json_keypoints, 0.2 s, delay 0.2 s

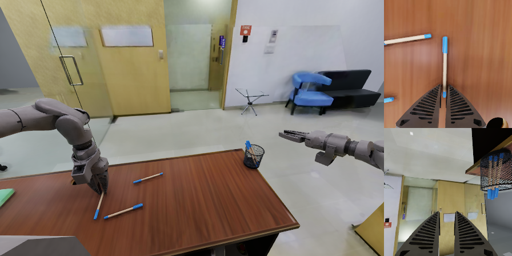R 428 -445 171, 83 49 -26, -51 86 0, 34. L 202 407 17, 0 0 -100, -22 98 0, 13. Base. Camera -237 23 589, 86 0 -50, 0 -100 0
{"right": {"points": [328.7, -504.3, 202.4, 442.0, -468.6, 170.7, 414.5, -422.1, 170.7]}, "left": {"points": [202.9, 406.9, 136.6, 198.8, 423.3, 16.7, 206.1, 391.1, 16.6]}, "base": [0.0, 0.0, 0.000]}

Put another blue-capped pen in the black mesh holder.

{"right": {"points": [328.7, -504.1, 202.5, 442.6, -469.4, 170.6, 413.9, -420.9, 170.6]}, "left": {"points": [202.6, 406.3, 138.2, 199.3, 417.8, 18.2, 204.4, 395.4, 18.1]}, "base": [-0.1, 0.0, 0.000]}
